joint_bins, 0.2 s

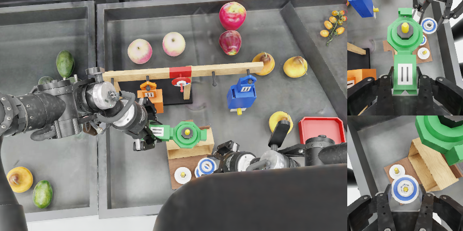R joints 62 -17 -29 89 75 -10 12, 265 -52 137, 17 47 -87, 94 -33 0, 52. L joints -85 18 32 -74 -67 9 30, 345 87 215, -2 -43 -90, -100 5 0, 39. Camera 101 48 1053, 33 0 -94, -1 -100 0

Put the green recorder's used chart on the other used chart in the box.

115 135 132 106 116 131 117 133 128 128 128 128 128 128 128 0
